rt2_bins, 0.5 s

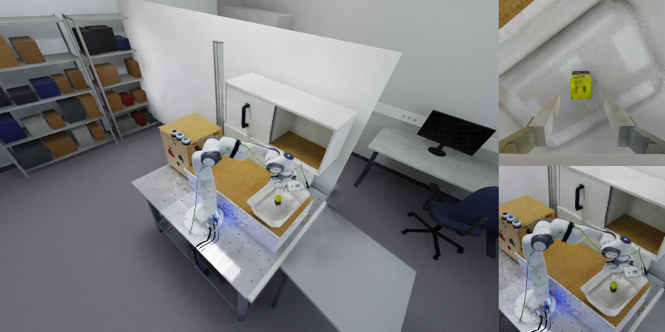R 337 -397 125, 1 1 -100, 83 -56 0, 58. Camera -615 -879 1257, 58 48 -66, 67 -74 6

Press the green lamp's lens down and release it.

0 128 128 128 128 128 128 69
